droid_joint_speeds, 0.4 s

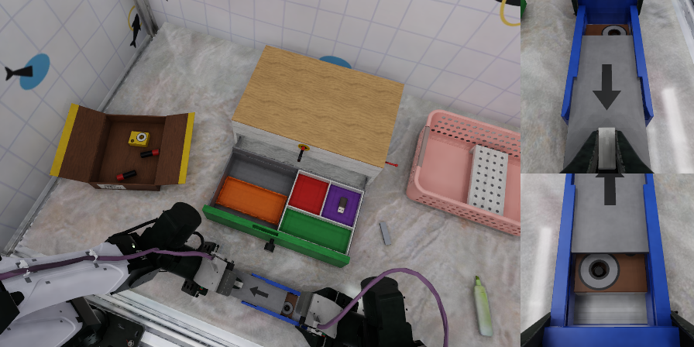R joints 31 83 24 -4 -38 -51, 176 -84 31, 1 71 -70, 100 0 1, 62. L joints -29 86 20 12 48 46, 177 71 45, 1 -84 -54, -100 0 -1, 10. Camera 144 0 753, 36 14 -92, 35 -94 0

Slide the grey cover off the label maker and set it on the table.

[0.00, 0.01, 0.00, 0.01, 0.00, 0.00, 0.49, 0.52, -0.04, 0.07, -0.74, 0.21, 0.78, 0.94]
